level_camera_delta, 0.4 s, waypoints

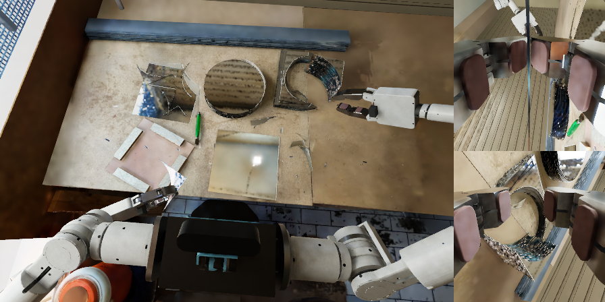R 492 889 518, -59 64 49, -47 -77 43, 51. L -198 935 141, 92 -16 35, 15 99 3, 15. Camera 1088, 1 95 31, 100 -1 0

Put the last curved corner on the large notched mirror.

R500500500500500500499 L493491504500502499501
